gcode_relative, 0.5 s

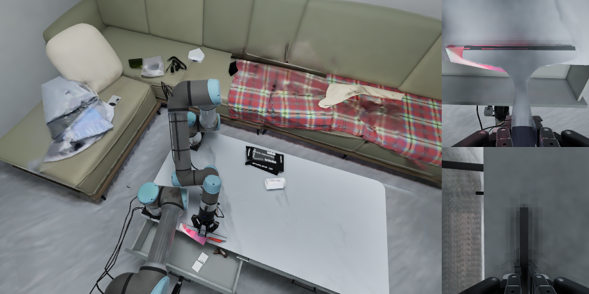R 276 -574 57, 0 100 -3, 1 3 100, 11. L 337 -333 361, 2 -59 -81, 100 4 0, 28. Camera 463 -425 1453, -16 46 -87, 94 33 0

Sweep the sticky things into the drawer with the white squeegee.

T1 G91 G1 X0.0 Y0.0 Z0.0 A0.0 B0.0 C0.0 S0.0
T2 G91 G1 X1.8 Y-25.0 Z1.0 A0.0 B0.0 C0.0 S0.0
